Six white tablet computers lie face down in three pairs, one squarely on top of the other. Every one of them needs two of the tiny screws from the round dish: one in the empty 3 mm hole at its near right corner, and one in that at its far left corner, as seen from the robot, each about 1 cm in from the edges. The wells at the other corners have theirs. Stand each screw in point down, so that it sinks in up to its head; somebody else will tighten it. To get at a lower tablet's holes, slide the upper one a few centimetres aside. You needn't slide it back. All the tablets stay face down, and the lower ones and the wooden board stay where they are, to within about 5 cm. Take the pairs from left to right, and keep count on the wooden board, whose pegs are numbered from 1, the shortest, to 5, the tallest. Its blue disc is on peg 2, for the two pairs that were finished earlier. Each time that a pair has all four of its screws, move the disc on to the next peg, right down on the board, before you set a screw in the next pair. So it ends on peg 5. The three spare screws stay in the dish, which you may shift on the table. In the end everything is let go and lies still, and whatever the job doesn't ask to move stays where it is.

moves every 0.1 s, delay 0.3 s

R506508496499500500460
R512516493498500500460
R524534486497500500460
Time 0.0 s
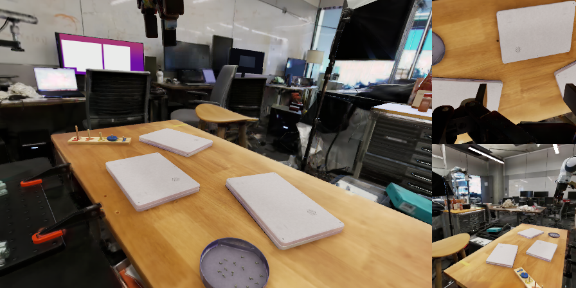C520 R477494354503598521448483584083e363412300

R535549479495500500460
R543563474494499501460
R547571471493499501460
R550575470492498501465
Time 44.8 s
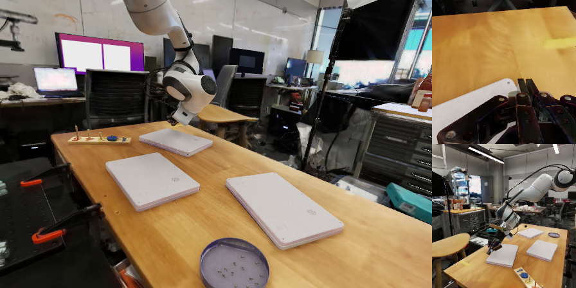C520 R457569499454559566582500557002e436453383

R494503502
R498502500
R500501500502500501498
R500499500503500501498
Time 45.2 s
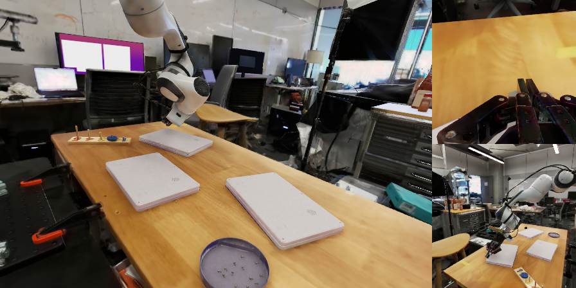C520 R451571502454559566582501557002e434454385

R501499500503500502497
R501499500503500502498
R500499500503500502497
R499498500503500502498
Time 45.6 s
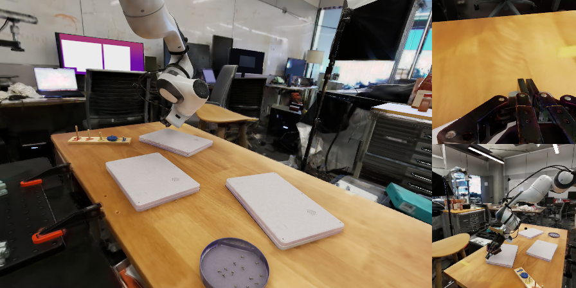C520 R451572502454558567582500557002e435455385

R498498501503499503497
R498498500503499503497
R498498500503499503497
R499499501503499502498
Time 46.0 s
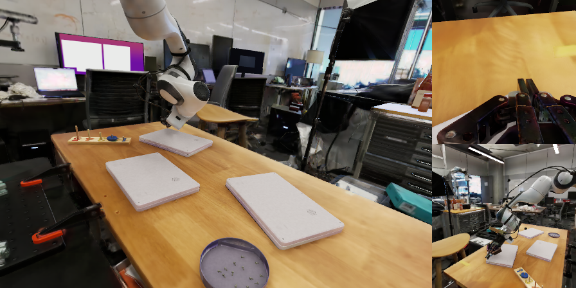C520 R452572502454556568583500556002e436455384

R500500501503500502498
hold
hold
R500501501502500501498
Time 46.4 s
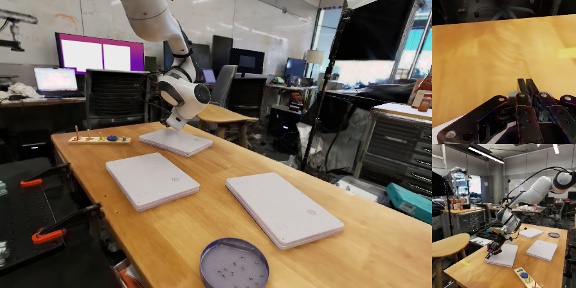C520 R451572501452553570582500557002e437456384

hold
hold
R501502501502500501498
R501501501
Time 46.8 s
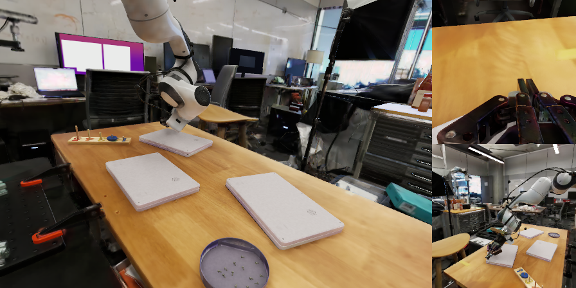C520 R451572501452552571582500557002e438456383

R501502501502500502498
R501502500
hold
R501501500502500501498
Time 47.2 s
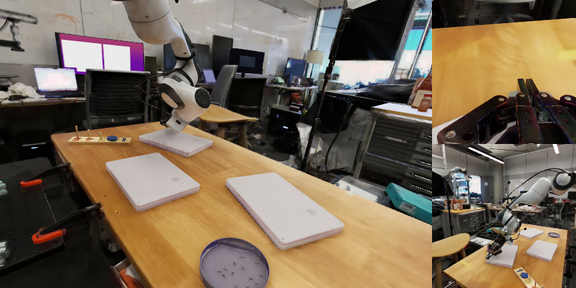C520 R451572501451550571582500557002e438457383

hold
R500501500
R500501500502500501497
hold
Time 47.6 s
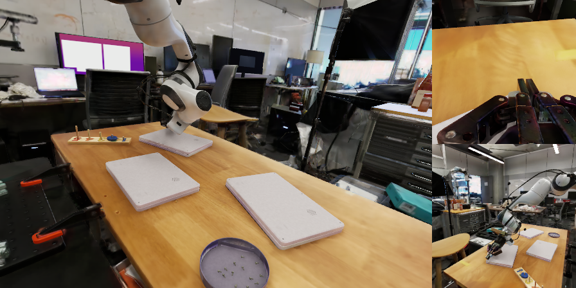C520 R451572501450548572582500557002e439458383

R500501500502500502497
hold
R500502500
R500502500502500501497
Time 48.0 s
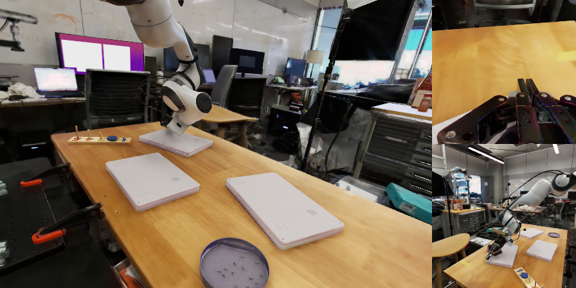C520 R451573501450547573582500557002e440459383

hold
R500502500
hold
hold
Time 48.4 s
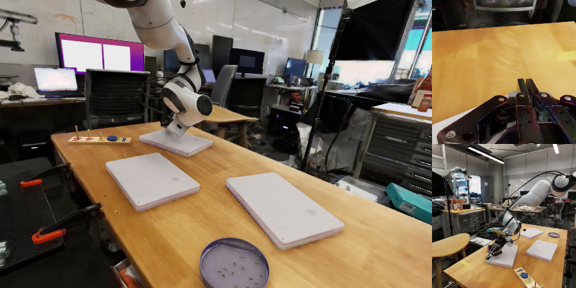C520 R451573501449545574582500557002e440460382

hold
hold
hold
R500500500500500501527
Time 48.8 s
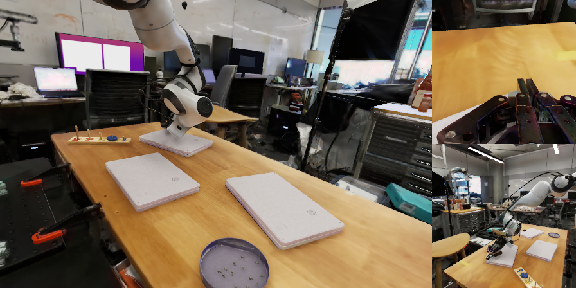C520 R451573501449544574582500557002e441461382

R500500499500500501527
R500500499500500501525
R500500500500500500516
R500500500500500500507
hold
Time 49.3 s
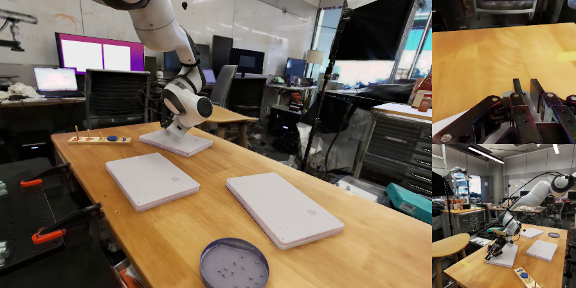C520 R451573501449544574582500557022e441461382

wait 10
R500496500
R500491500
R500486500
R500481499
R497474493496496498500
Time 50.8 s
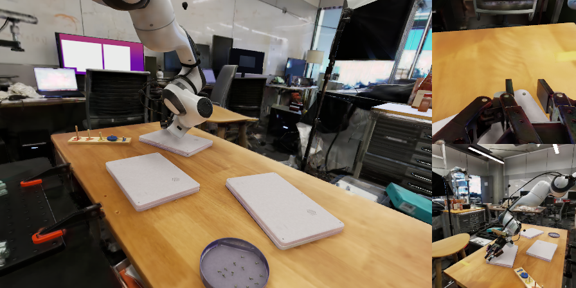C520 R451573502449544574582500557029e441461382

R493469487493491496500
R487472477486484491522
R482478468481478486522
R478486462478475482520
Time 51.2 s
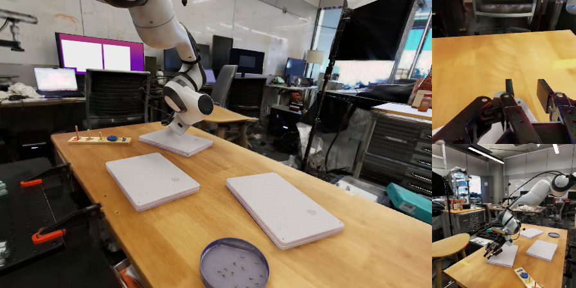C520 R452569503448543574582498558029e440459382

R476492459477473479511
R476497458478473476500
R478501456479472475500
R480503456482472473500
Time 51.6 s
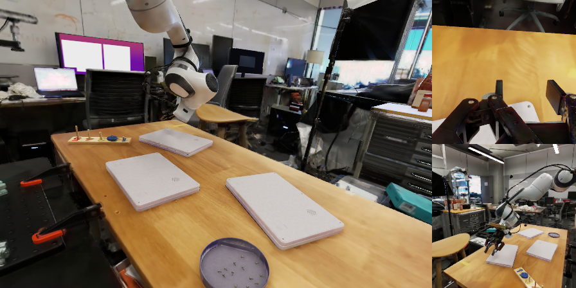C520 R447563497440561552564497577052e434451383

R482503456484472473500
R484503456487473472500
R485503456489473470500
R487503457492473469500
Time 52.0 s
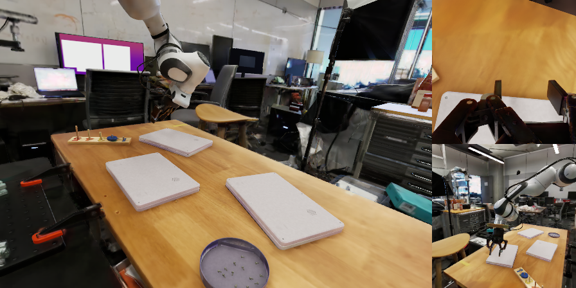C520 R440565488447581523536497593052e424445386

R487504458495472468500
R487504459498473469500
R487504460501473471500
R490504464502477475500
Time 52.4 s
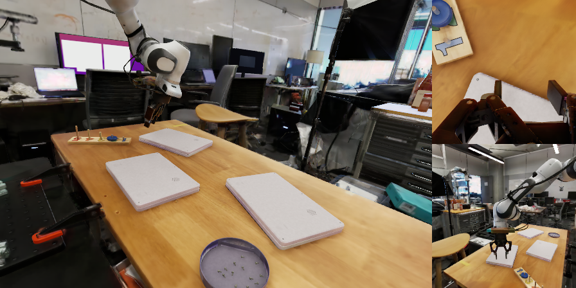C520 R434569479468595503507500600052e413439387

R493503467503480479500
R498498475503487486500
R502494482502492492500
R505490488502496495500
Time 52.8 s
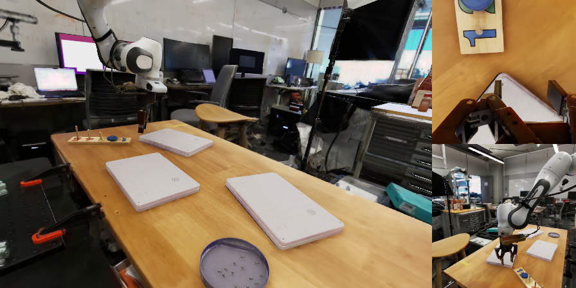C520 R429574471492600498483501599052e404434386

R507488492501497496500
R505488494501498497500
R503489494501498497500
R501491495501498498500
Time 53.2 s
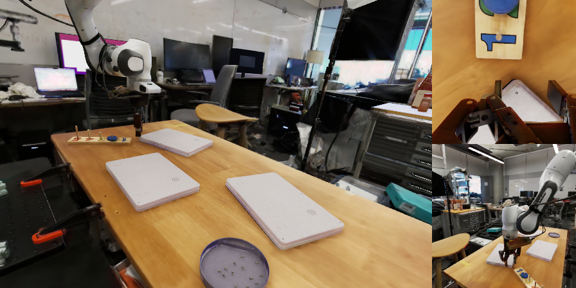C520 R429575468497600499479501598052e401432385

R500494496
R499497498
hold
hold
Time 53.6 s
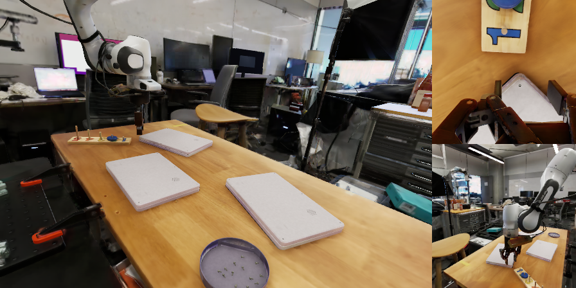C520 R430572467499600499477500597052e400430384

R501502501
R501502501
R501502502
R501502502
